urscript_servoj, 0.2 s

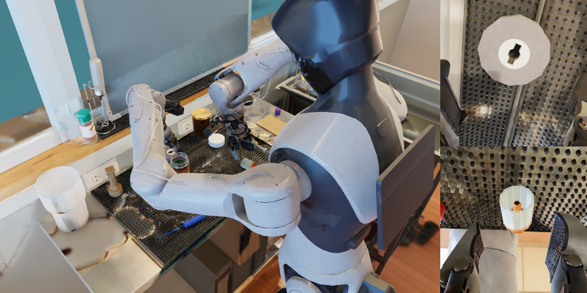R joints 41 -82 -44 -91 72 45 62, 330 -57 68, -29 -3 -96, 10 -99 0, 58. L joints 8 -67 -28 -64 14 -43 -85, 540 105 72, 7 -30 -95, -98 -22 0, 96. Camera -282 681 903, 54 -55 -64, -71 -70 0
servoj([0.7235, -1.4234, -0.7613, -1.5936, 1.2510, 0.7786, 1.0738]) # right
rq_move(131) # right
servoj([0.1433, -1.1730, -0.4855, -1.1113, 0.2449, -0.7430, -1.4821]) # left
rq_move(51) # left

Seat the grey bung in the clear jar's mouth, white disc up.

servoj([0.7252, -1.4248, -0.7643, -1.5938, 1.2560, 0.7757, 1.0720]) # right
servoj([0.1544, -1.1845, -0.4806, -1.0967, 0.2736, -0.7472, -1.4584]) # left
rq_move(49) # left
